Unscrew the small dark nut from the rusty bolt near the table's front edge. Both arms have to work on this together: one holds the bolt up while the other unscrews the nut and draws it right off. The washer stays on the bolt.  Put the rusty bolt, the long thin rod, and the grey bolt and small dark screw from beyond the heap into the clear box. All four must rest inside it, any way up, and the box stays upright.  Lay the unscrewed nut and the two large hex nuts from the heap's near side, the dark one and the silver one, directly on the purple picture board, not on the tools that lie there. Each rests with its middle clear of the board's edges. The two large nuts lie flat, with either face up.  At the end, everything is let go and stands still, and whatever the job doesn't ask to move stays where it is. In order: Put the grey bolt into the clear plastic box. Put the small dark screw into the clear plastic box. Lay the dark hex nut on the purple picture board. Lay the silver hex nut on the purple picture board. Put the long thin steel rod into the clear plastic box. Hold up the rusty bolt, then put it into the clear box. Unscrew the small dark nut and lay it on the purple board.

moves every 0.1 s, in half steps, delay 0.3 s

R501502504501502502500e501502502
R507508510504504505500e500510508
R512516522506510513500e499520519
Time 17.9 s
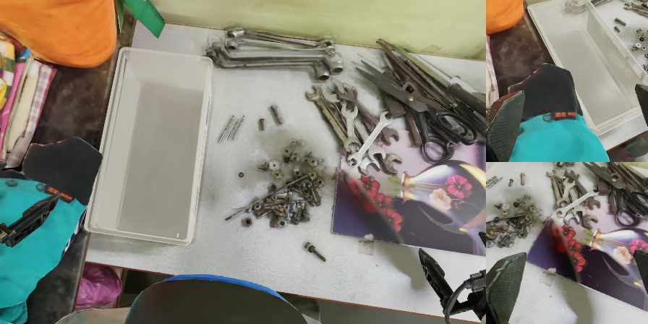C575 R573634258482560578597499523083e560627191 L434615277545560566585494447082e416609212

R516528535507514519500e498530530
R518542549507518525500e497538542
R511558561502518531500e494544554
R500570575499516534500e493544564
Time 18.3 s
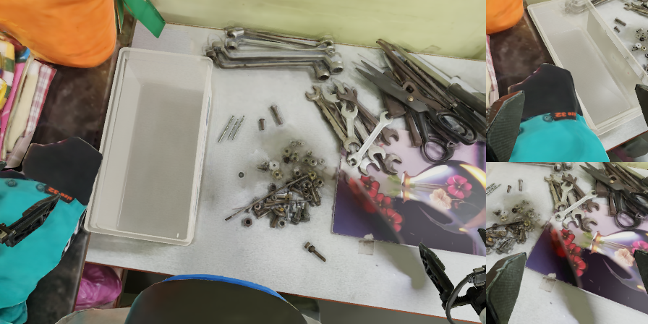C575 R574636260482557580598504520083e560629193 L434615277545560566585494447082e416609212

R482582586493512533500e490544575
R458590597486506533500e484540585
R434592606480498526500e481534595
R408590611474490520500e478526600
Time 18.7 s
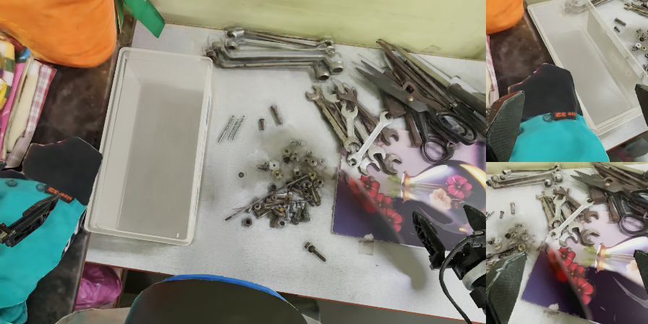C575 R575645272481550584597522509083e559637203 L434615277545560566585494447082e416609212

R387582608472482510500e473516603
R370570600470476498500e469506604
R365556589473472487500e464496601
R366542579477468475500e460488596
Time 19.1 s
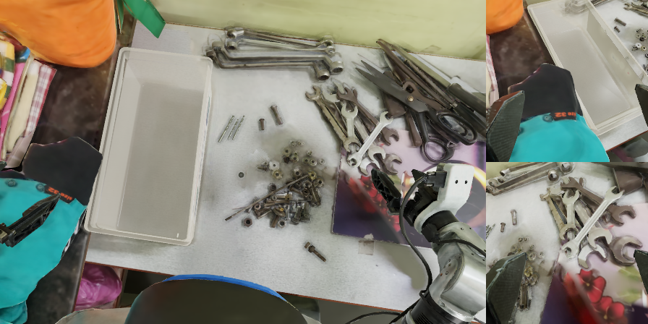C575 R563660292471555579592539506083e555643220 L434615277545560566585494447082e416609212

R375528566482466466500e459480590
R391516555486466458500e460474580
R409504546493470454500e463470568
R428494539498474455500e466470557
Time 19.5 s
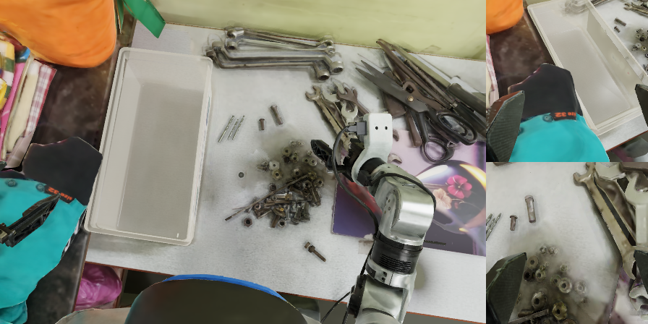C575 R541670308464568564593535515083e549643238 L434615277545560566585494447082e416609212

R444488530503478460500e469474546
R459484526505484467500e476478534
R474482520507488479500e483484521
R483482513506492490500e492490515
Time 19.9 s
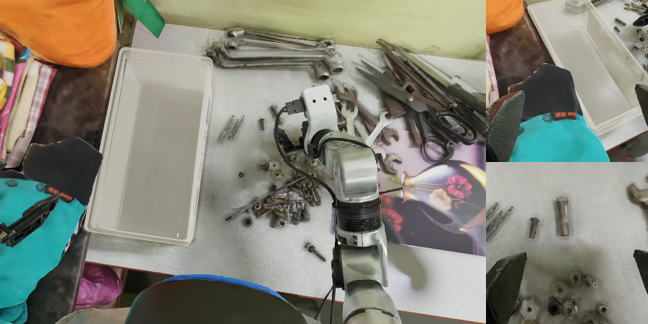C575 R526672315473580554595513529083e542638250 L434615277545560566585494447082e416609212

R489482511505494495500
R489480511506496498500
R489480511506496498500
R489480511508496498500
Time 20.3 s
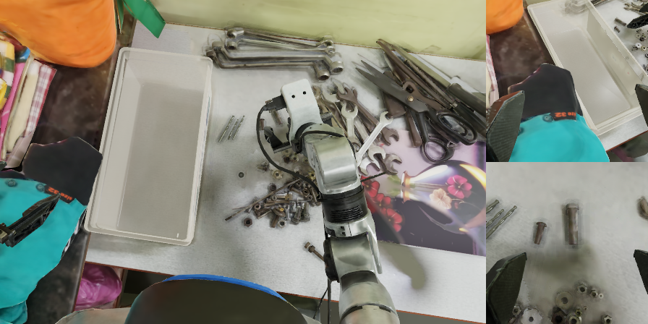C575 R523672317480583552594502534083e540637253 L434615277545560566585494447082e416609212

R489480511508496500500
R490484509506496500500
R491488507
R495492504
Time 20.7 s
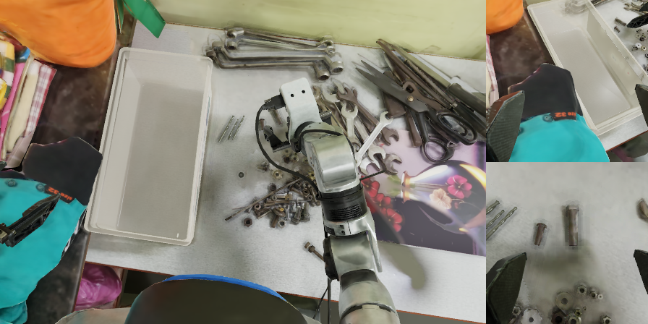C575 R523671317480583553594501534083e540636254 L434615277545560566585494447082e416609212

R497496503
hold
hold
hold
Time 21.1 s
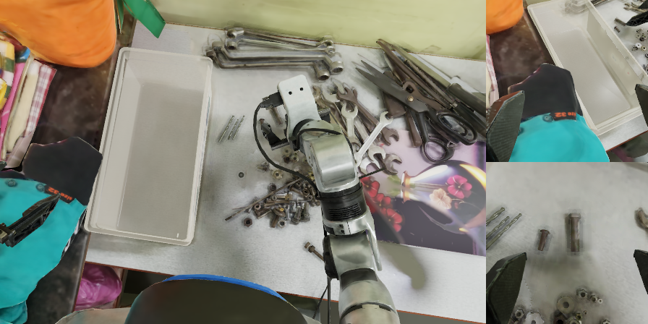C575 R522670318479582554594500535083e540636254 L434615277545560566585494447082e416609212

hold
R499506502500500500466
R498508507500500500466
R496512509500500500460
R497512511500500500473
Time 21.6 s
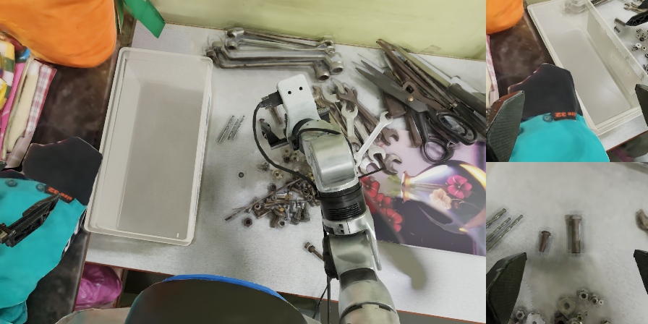C575 R522670318479581554594500535076e539636254 L434615277545560566585494447082e416609212

R497512511499500498486
R497512513
R497514511
R499514511
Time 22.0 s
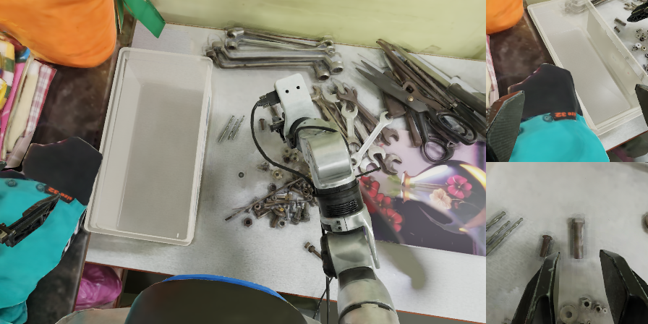C575 R521671320479581554593501536028e539635255 L434615277545560566585494447082e416609212

R499512511
R499512513
R499516511
R501520510
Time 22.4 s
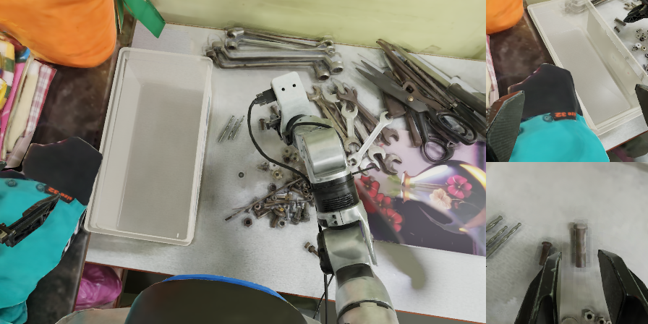C575 R520674322479582554593501536026e537635256 L434615277545560566585494447082e416609212

R500520508
R500514506
R500512506
R502512506
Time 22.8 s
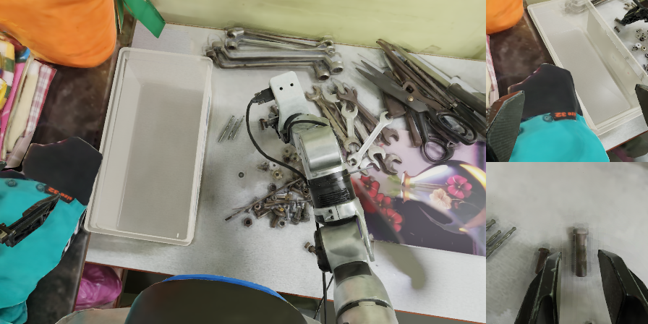C575 R519677323479582554593501536026e536634257 L434615277545560566585494447082e416609212

R502514506
R501512504
R499508504
R501504504
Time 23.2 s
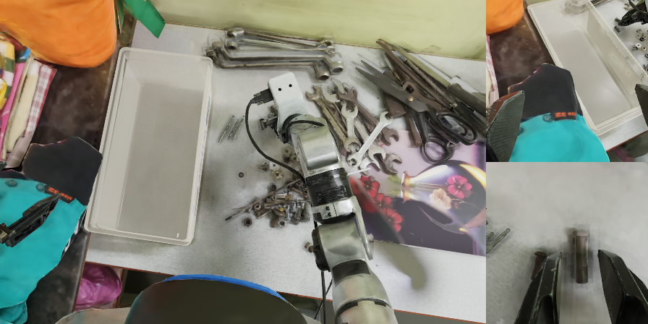C575 R519679324479582554594501535026e536633257 L434615277545560566585494447082e416609212

R501502502
R502502499500500500473
R502502499500500500474
R501502498500500500488
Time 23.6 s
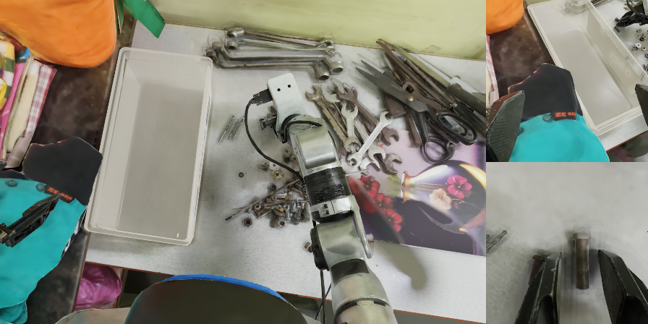C575 R519680325479581554593501536026e535633258 L434615277545560566585494447082e416609212

R501502498500500500491
R501502498500500500491
R502502499499500498491
R502490499
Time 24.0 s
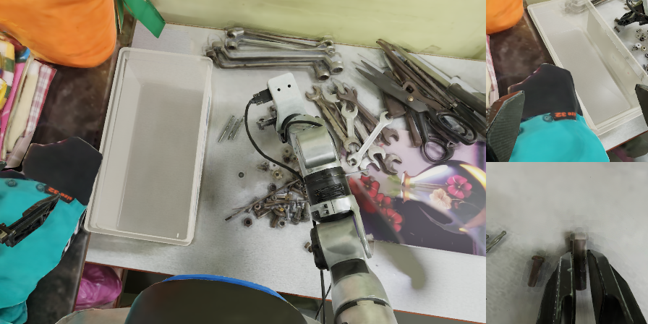C575 R519680325479581554593500536010e535633258 L434615277545560566585494447082e416609212

R502478499
R502466499
R501468504
R499478504
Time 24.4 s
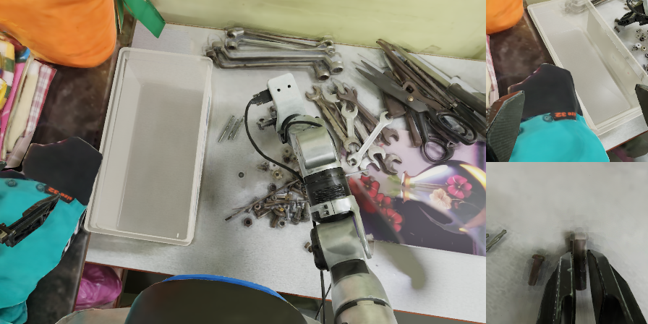C575 R519680325479582554593500536010e535633257 L434615277545560566585494447082e416609212

R499486504
R499490504
R499492504
R499492504
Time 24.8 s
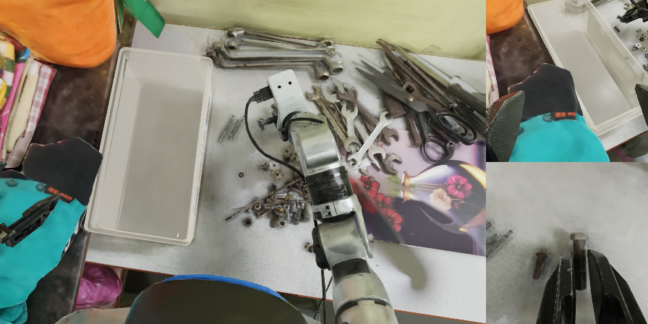C575 R519677324480582554593499536010e536633258 L434615277545560566585494447082e416609212

R499492504
R501494504
R501496504
hold
hold
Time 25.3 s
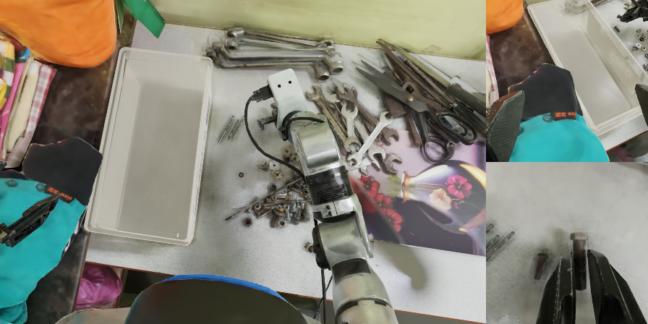C575 R519676325480582554593500536010e536633258 L434615277545560566585494447082e416609212

hold
hold
hold
hold
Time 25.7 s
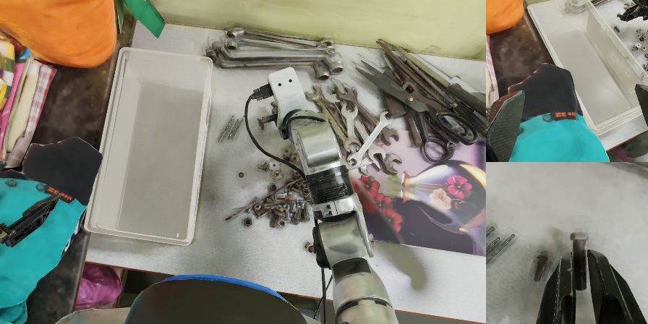C575 R519675325480582554593500536010e535632258 L434615277545560566585494447082e416609212

R476470511507494504491e495494505
R415396532524480510491e481474522
R346308535541460513491e463452537
R298260504551444513491e449436541
R363344484533460507491e465460524
R387376461528464503491e471466516
R418410460521472500491e478474510
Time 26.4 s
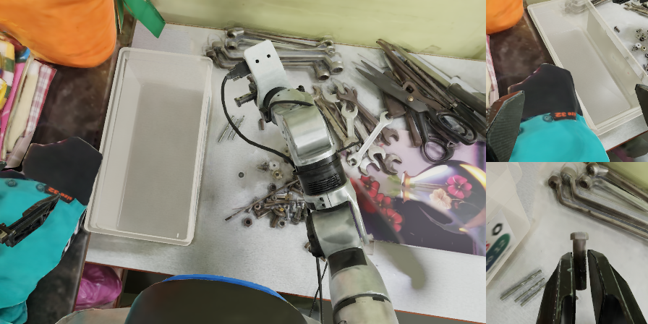C575 R502652331466569564587497549010e532627262 L434615277545560566585494447082e416609212

R440434469515480502491e483482507
R479484485504492501491
R496502495
R497502497
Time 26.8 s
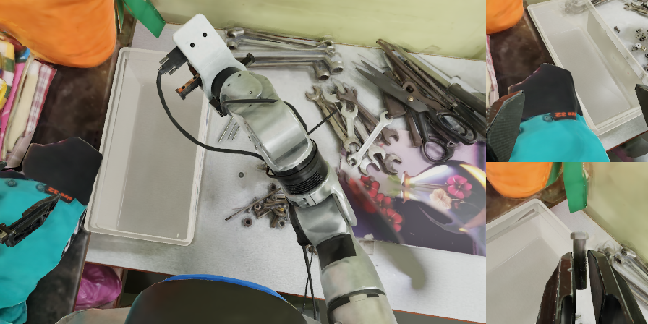C575 R481628327450555567574488566010e527620266 L434615277545560566585494447082e416609212

hold
R500504500
R500504500
hold
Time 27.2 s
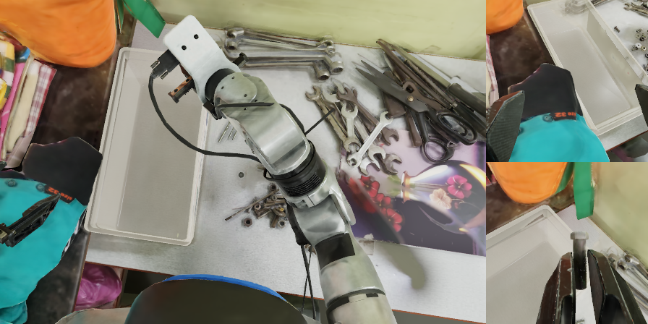C575 R480627326448554566573488567010e526619266 L434615277545560566585494447082e416609212

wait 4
R484526488493496496491e491506496
R444588455478482487491e473518487
R404660408463466473491e451532474
R385702362454452463491e435538462
R397700338459446457491e433534454
R426662346469450463491e442526456
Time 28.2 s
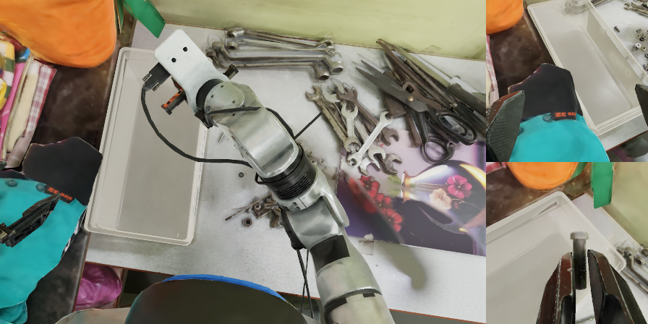C575 R473637321446562557568491573010e523621264 L434615277545560566585494447082e416609212

R460606393482466472491e462516467
R486550448494482485491e481506484
R498518484498494494491
R499504496
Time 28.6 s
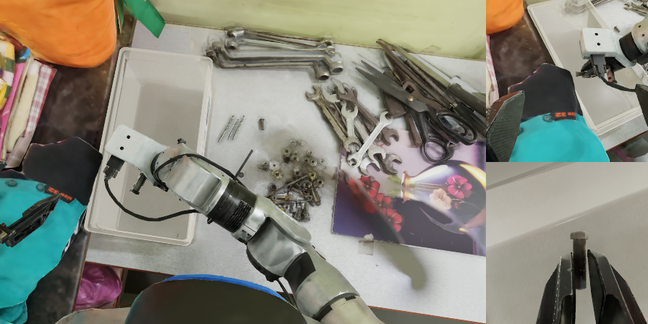C575 R456668294450583522541501591010e512627258 L434615277545560566585494447082e416609212

hold
hold
hold
hold
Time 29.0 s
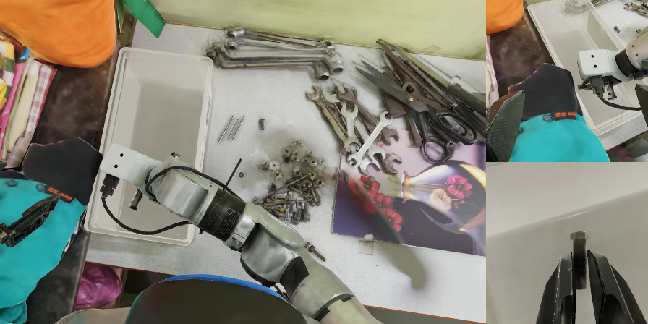C575 R455672290452586518537501593010e510627256 L434616277545560566585494447082e416609212

R498500499500500500517
R499500498500500500517
R500500500502500499513
hold
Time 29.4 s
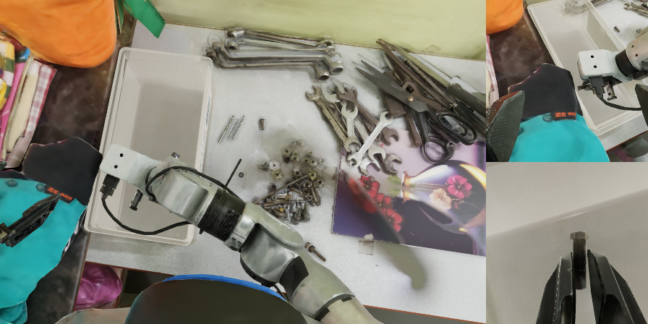C575 R454672289452586518537501593011e510627256 L434616277545560566585494447082e416609212

hold
hold
hold
hold
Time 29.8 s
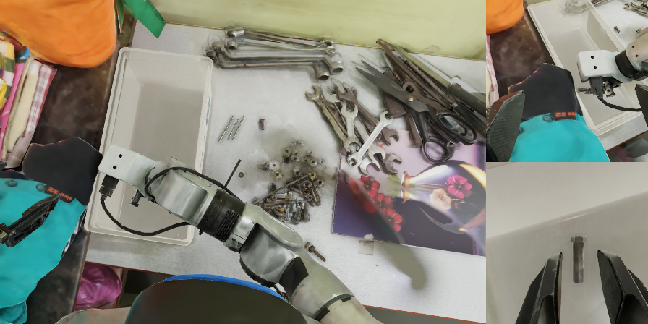C575 R454672289452586518537501593025e510628256 L434616277545560566585494447082e416609212

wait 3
R502494506501504502500e502500501
R503478526503514510500e507500504
R508456552505528519500e512502507
R520434580510544528500e517504508
R538418599513556532500e521504509
R565406613514568536500e526504511
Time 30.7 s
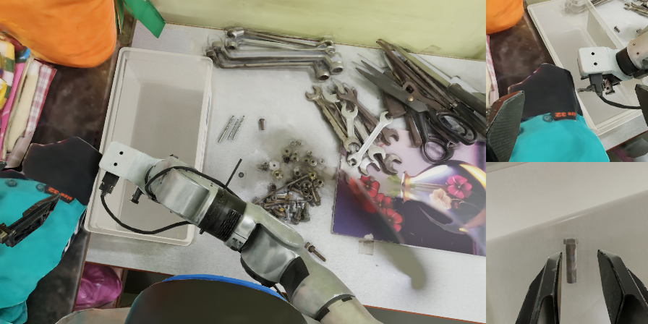C575 R455670292451584523541499591025e511628256 L434616277545560566585494447082e416609212

R592402615513574534500e528504511
R615406609513576532500e527504509
R628416593512572528500e527504507
R629430574511564524500e524506506
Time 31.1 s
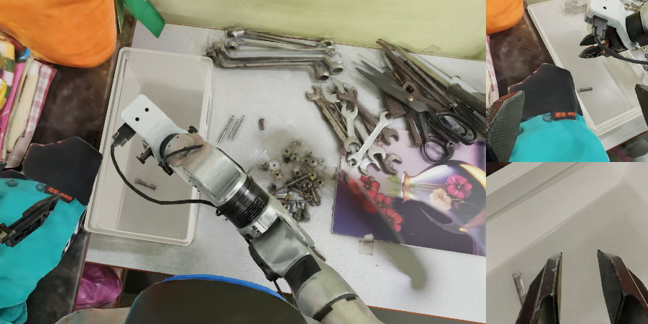C575 R463657310451572548570501571025e514628258 L434616277545560566585494447082e416609212

R610448552509552518500e520504505
R575466531505534511500e513502503
R535482513504514505500e507500502
R509490504
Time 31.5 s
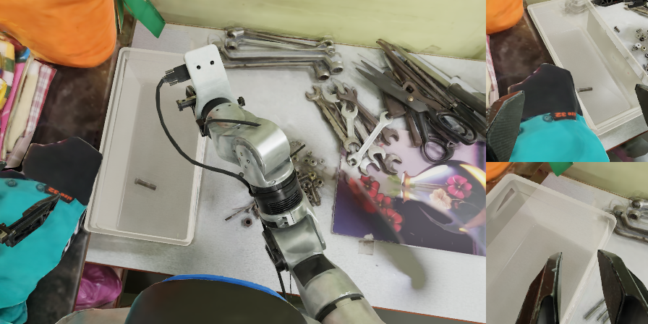C575 R485644325467561572593509535025e519629259 L434616277545560566585494447082e416609212

R501492502
R498496501
R498496501
R498496501
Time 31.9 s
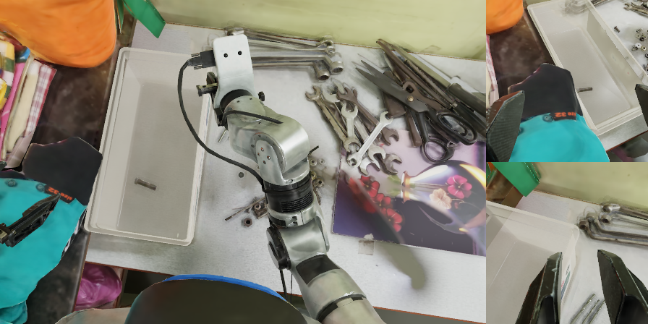C575 R492641328473559576596512525025e520630259 L434616277545560566585494447082e416609212

R498496501
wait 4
R525538491486506494500e508506498
R580624461454514477500e530522490
R629694418428520464500e550536480
R620678409431516467500e545534477
R560594440460508484500e523518487
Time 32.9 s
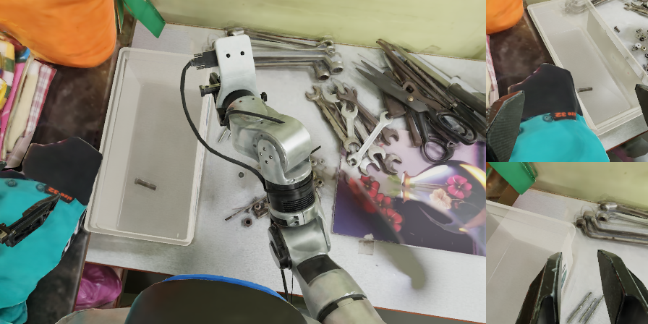C575 R495645327476563574597510523025e521631258 L434616277545560566585494447082e416609212

R514530475484502496500
R502508491
R500508494
R501506496
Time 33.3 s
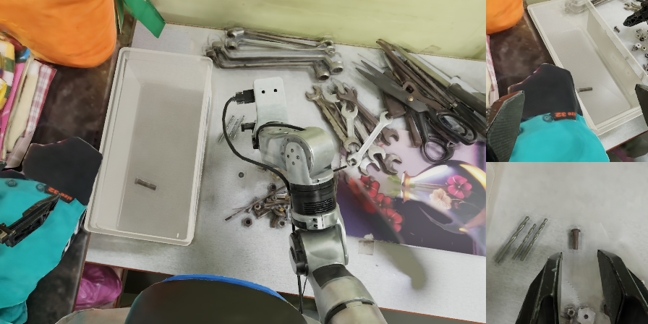C575 R512669315494586551599500513025e528635256 L434616277545560566585494447082e416609212

R501506498
R501504498
hold
hold
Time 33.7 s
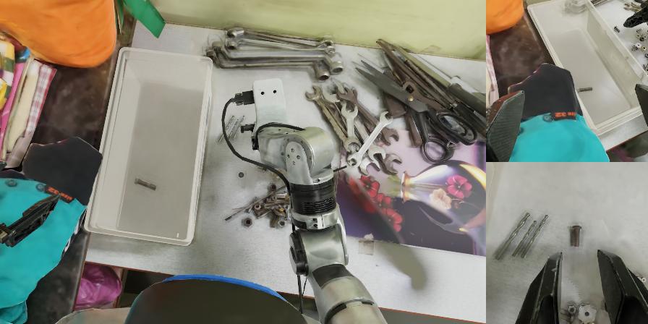C575 R512669314494587550599500513025e528635256 L434616277545560566585494447082e416609212

hold
hold
R500510506
R497520513
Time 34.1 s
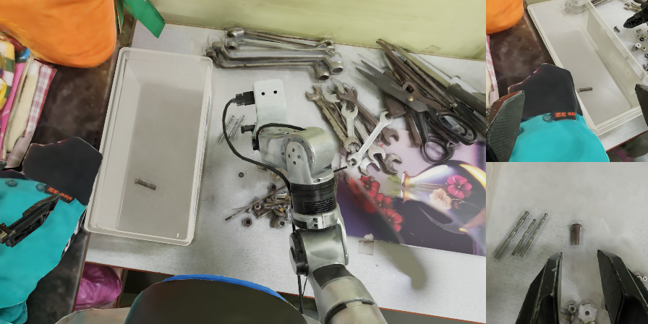C575 R512669314494587549599500513025e528635256 L434616277545560566585494447082e416609212

R497526518501502498500
R495524520
R499514517
R500512515
R499512513
